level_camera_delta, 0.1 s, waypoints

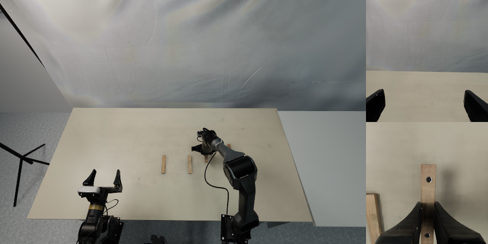R 120 993 462, 3 99 10, 100 -3 -1, 16. L -341 808 284, 3 2 100, 100 -1 -3, 100. Camera 1043, -1 83 56, 100 1 0

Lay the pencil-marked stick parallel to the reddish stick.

R571514521503498501484 L500500500500500500500
